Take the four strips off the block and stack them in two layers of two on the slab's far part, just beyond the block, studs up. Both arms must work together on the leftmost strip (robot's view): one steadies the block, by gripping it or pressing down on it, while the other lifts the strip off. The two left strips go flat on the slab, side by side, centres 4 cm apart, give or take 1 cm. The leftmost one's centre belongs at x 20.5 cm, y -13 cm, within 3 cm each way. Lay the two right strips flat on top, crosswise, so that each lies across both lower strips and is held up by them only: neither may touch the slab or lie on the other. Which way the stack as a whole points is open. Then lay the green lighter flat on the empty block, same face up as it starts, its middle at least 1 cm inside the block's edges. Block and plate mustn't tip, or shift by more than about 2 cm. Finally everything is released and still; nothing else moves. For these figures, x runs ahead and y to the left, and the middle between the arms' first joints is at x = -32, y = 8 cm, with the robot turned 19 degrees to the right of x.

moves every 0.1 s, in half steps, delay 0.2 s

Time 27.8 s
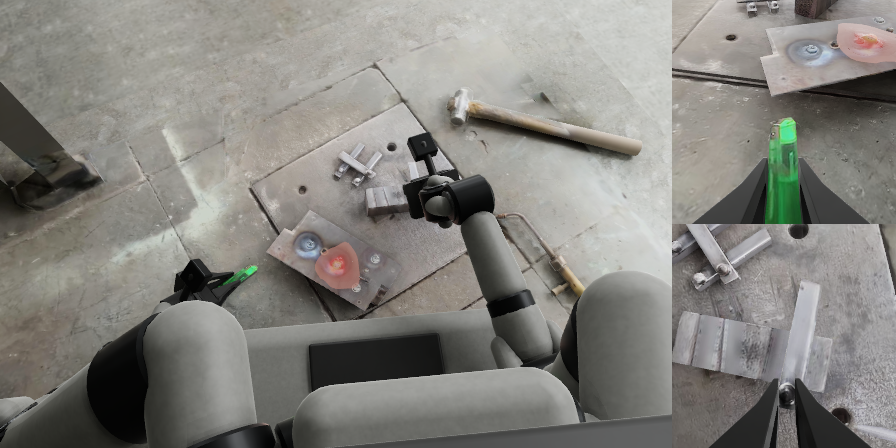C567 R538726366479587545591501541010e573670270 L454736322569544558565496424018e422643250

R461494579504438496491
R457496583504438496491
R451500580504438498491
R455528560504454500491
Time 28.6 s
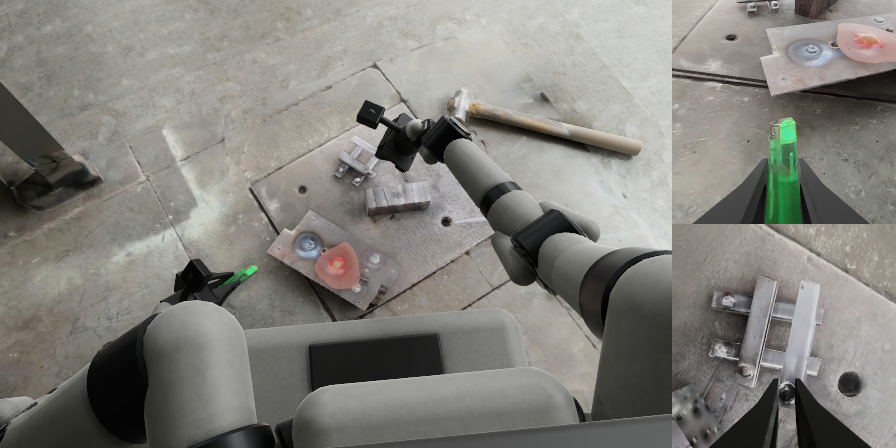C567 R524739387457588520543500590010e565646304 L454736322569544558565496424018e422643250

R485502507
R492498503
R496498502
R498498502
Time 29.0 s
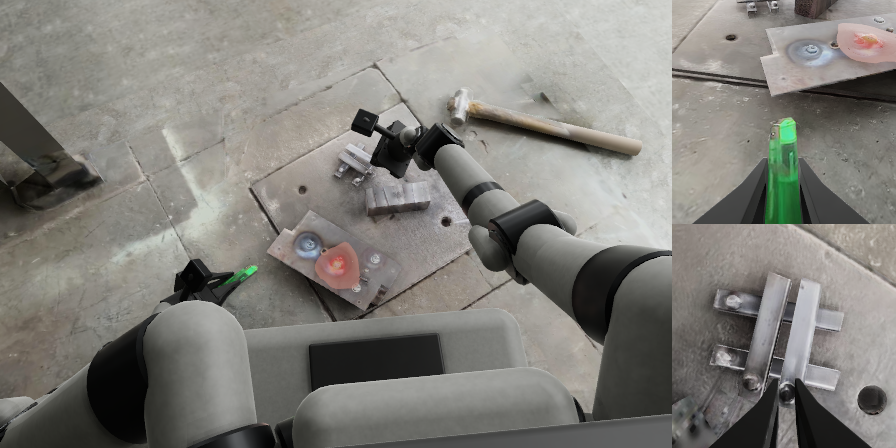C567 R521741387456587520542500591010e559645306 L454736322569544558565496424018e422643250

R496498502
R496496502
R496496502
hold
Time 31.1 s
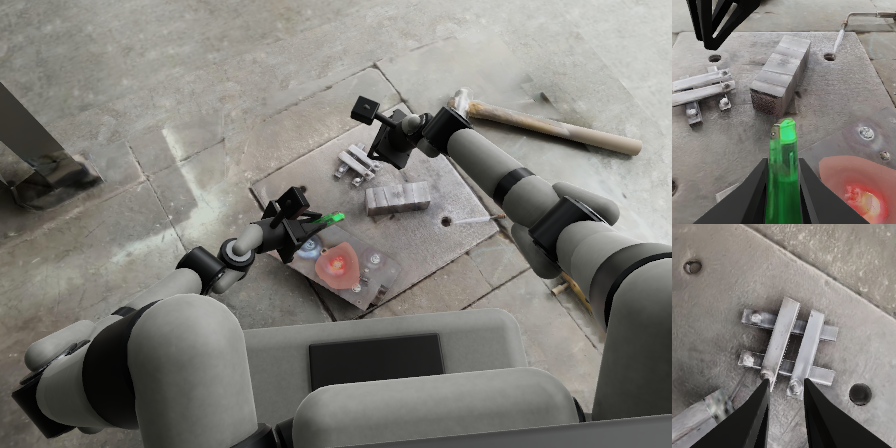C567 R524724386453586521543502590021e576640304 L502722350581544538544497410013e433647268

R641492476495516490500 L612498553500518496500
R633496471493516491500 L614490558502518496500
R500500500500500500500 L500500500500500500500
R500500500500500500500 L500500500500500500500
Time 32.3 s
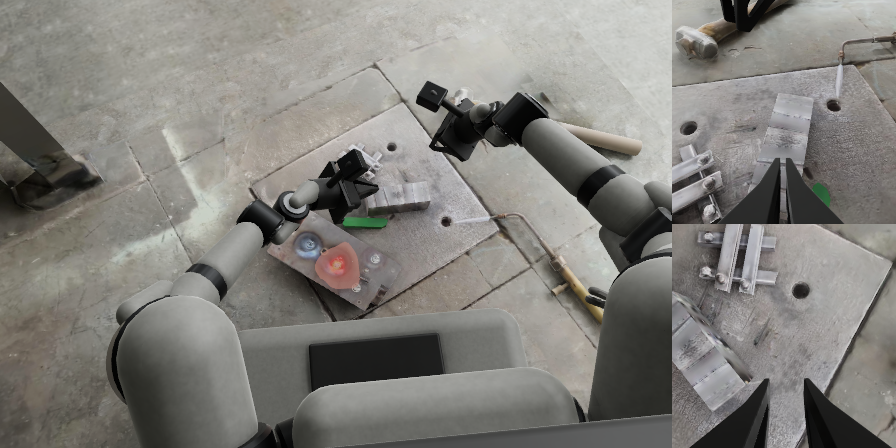C567 R550718384460589524551500586021e594635298 L522723362586543529533498406003e449653279

hold
hold
hold
hold
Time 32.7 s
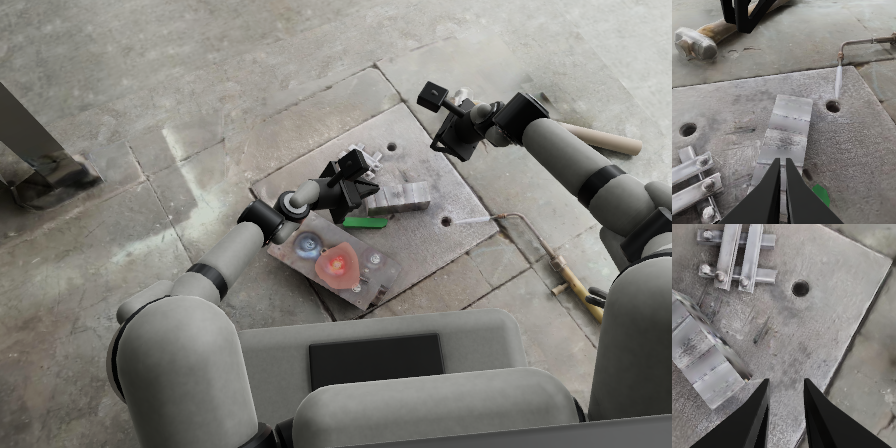C567 R550718384460589524552500586021e595634298 L522723362586543529533498406003e449653280

R529498494498504498500 L494504498493508511532
R557496491498508496500 L486508495488516525532
R595492488497512494500 L476504502483526539518
R612490485497514492500 L467500509482530547500
R597490488497512494500 L463502513482530549500
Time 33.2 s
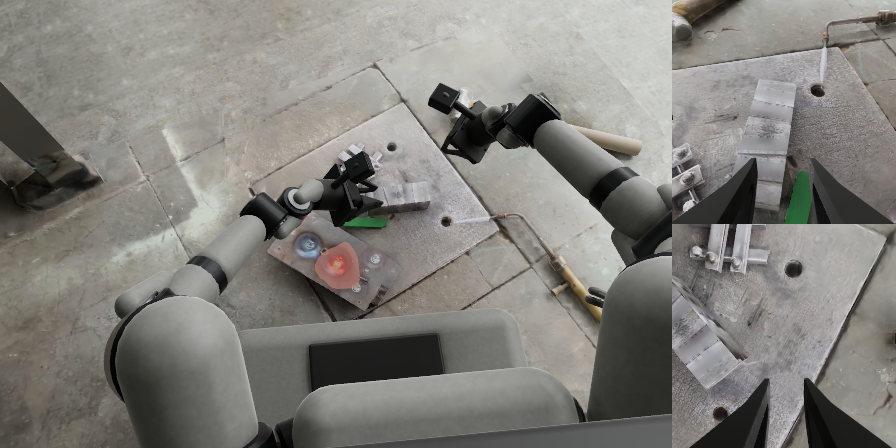C567 R561718382464590524555500583021e598633296 L521726358581558513522492403034e449649284

R573492488496510496500 L473502506480532549500
R531496493 L478508500478532548500
L482508504478532546500
R490498501 L494520500483524537500
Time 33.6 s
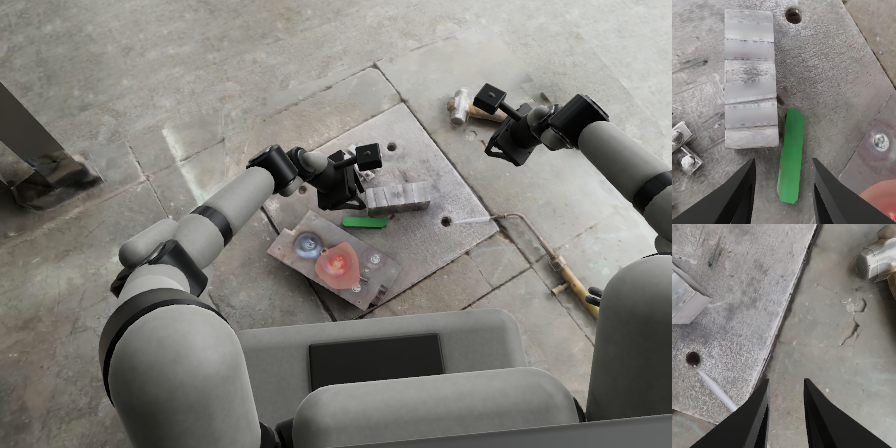C567 R578717380470592524562499579021e604629293 L513729358555582486503481402034e455639295

R490496503 L511532493490516525500
R490496503 L519534490495508512500
R492496503 L519530488
R494496503 L513526489
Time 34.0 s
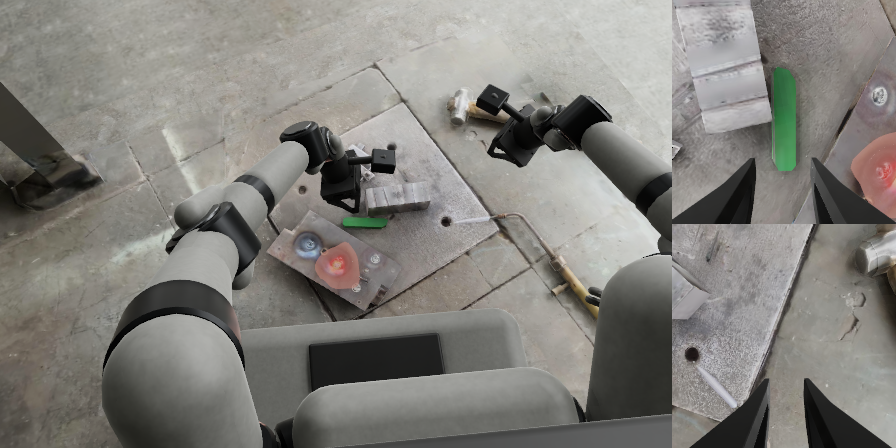C567 R577717380470592524562500579021e605629292 L512734357534590472495472404034e469635302

R496498502 L509522493
L506514497
L506510499
L502506500
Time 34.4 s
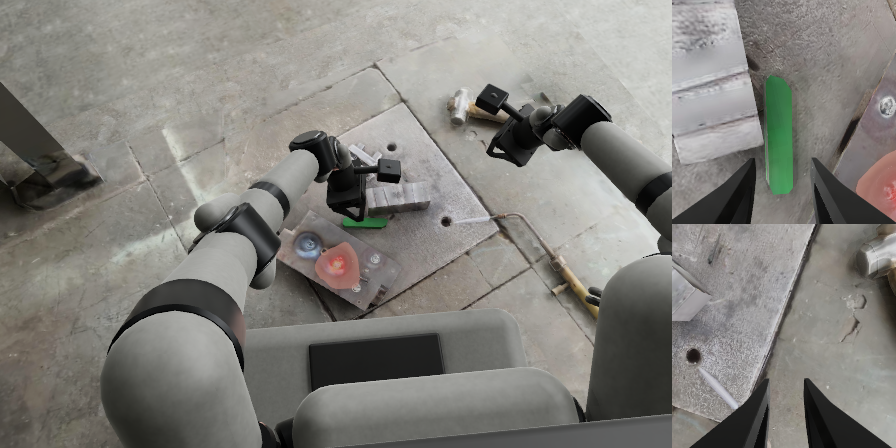C567 R577717380470592524561500579021e605629292 L514738355534589471495471404034e473637302

hold
hold
hold
hold
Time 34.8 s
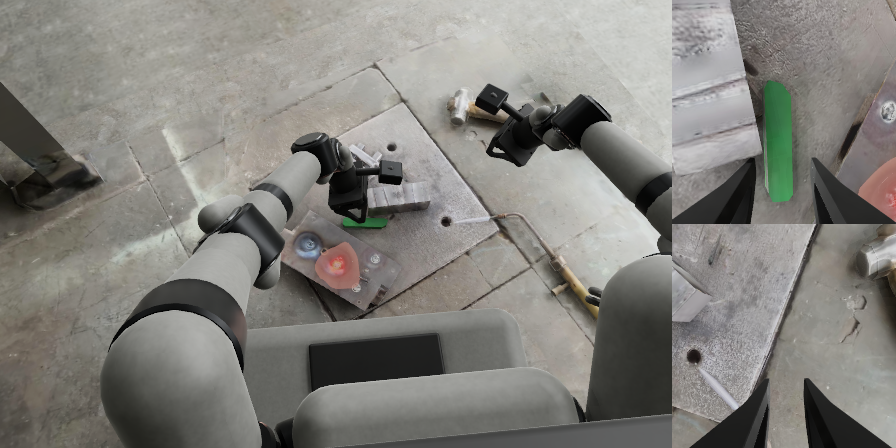C567 R577717380470592524561500579021e605629292 L515739355534589471494471404034e474637302

hold
hold
hold
L498514498502498498500
L496526496504496496500
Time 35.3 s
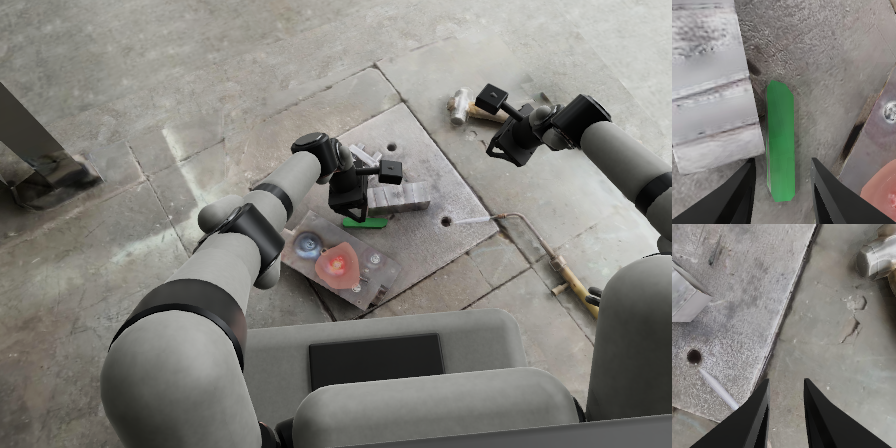C567 R577717380469592524561500579021e605629292 L515739355534590472495472404034e474638302

L497532490504496496500
L501528490504498496500
L500518496
L500512498
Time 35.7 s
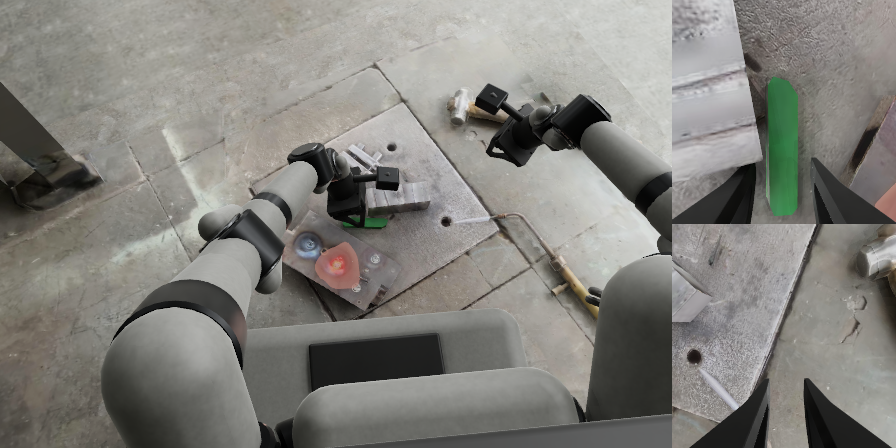C567 R577717380469592524561500579021e605629292 L514744354538589475496475403034e474640301

L508506501
L510502499
L506502497500502500474
L502504498500500500474
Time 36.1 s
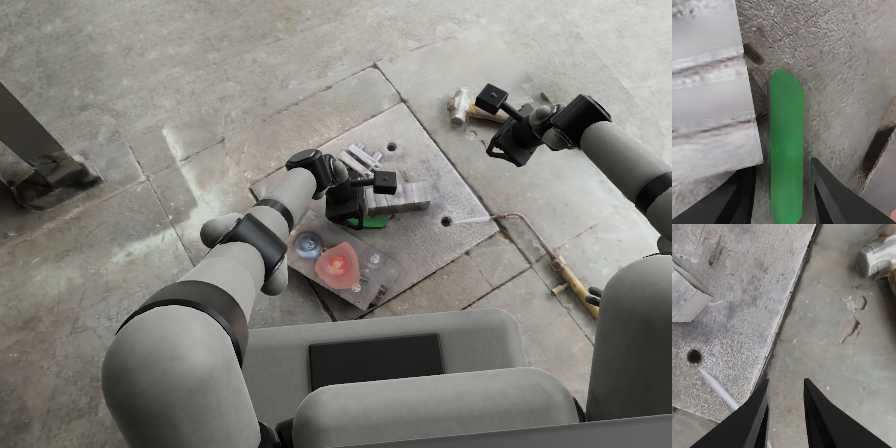C567 R577717380469592524561500579021e605629292 L514746354537590476497476403034e475641300

L504502498498500500487
L502502498498500500489
L502502494498502500489
L500502494498502500489
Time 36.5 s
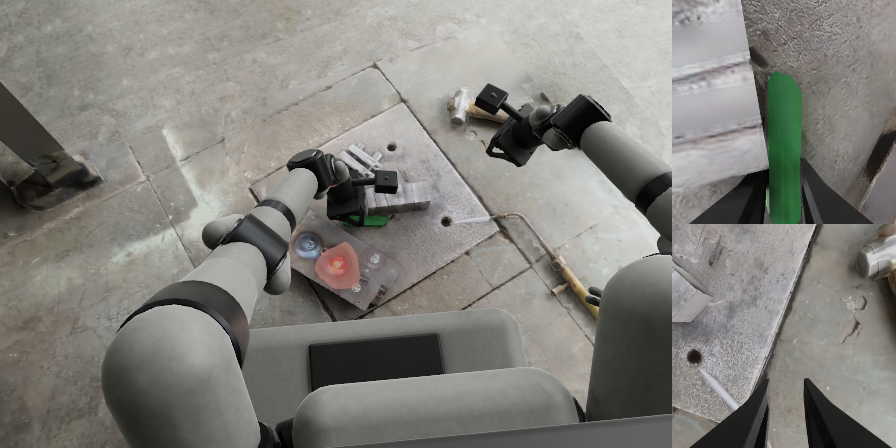C567 R577717380469592524561500579021e605629292 L514746355538590477498476403020e475641300

L499496494
L495490494
L488478501
L477468510
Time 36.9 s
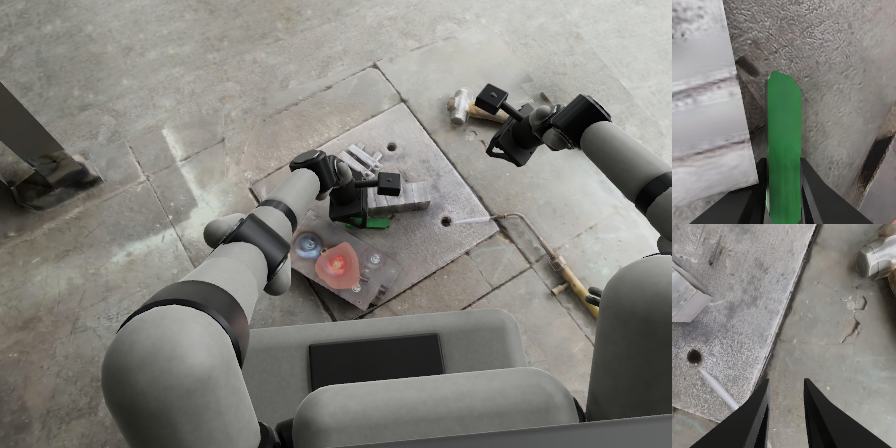C567 R577717380469592524561500579021e605629292 L516746351538589474495474404020e474641300

L484472521506498500490
L488484523506498500490
L497492514
L499492512
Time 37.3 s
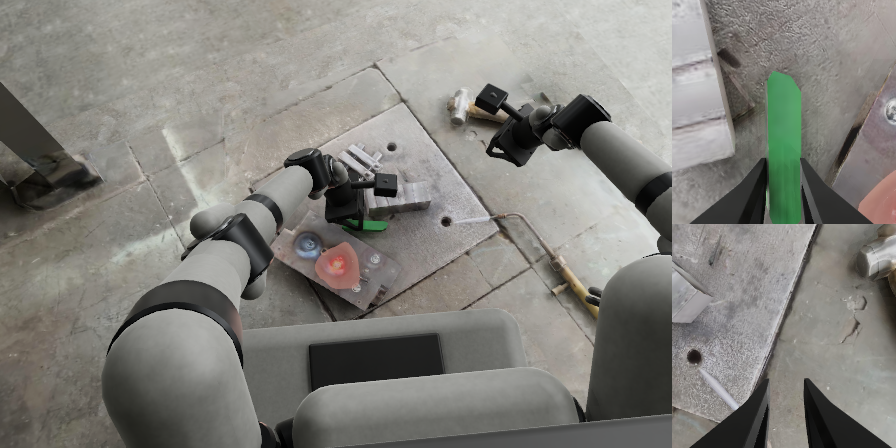C567 R577717380469592524561500579021e605629292 L513743351537589474495474404020e470639300

L501492512
L501494512
L499494510
L500496506
L500498504
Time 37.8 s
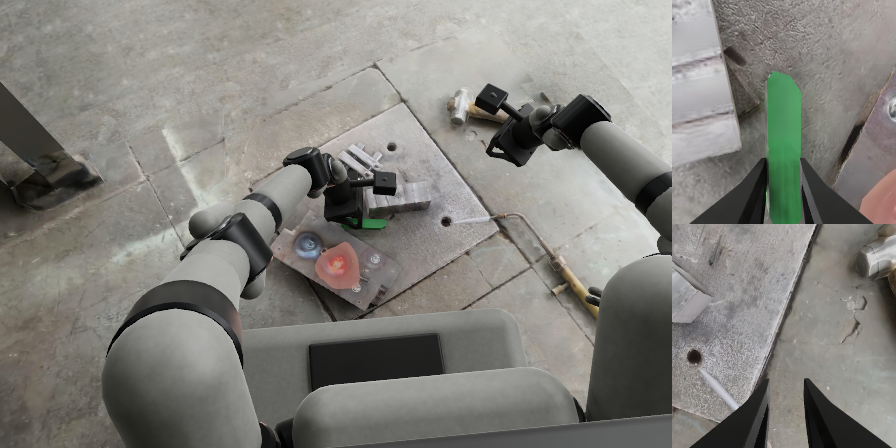C567 R577717380469592524561500579021e605629292 L513743352538589475496474403020e470639300

hold
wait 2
L492476499508498501490
L484450499514496499490
L450440500524496500490
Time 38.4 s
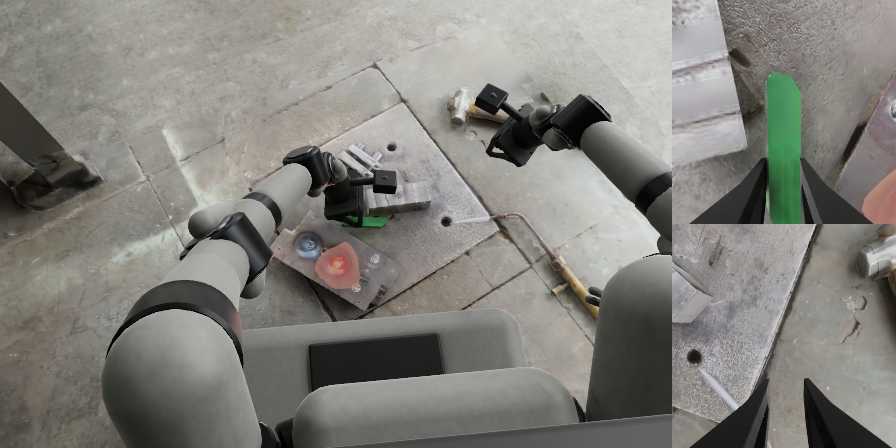C567 R577717380469592524561500579021e605629292 L514741352538590477496477403020e465637299

L415446503532492503490
L389474489534492505490
L379496484534492505490
L381504480534492503490
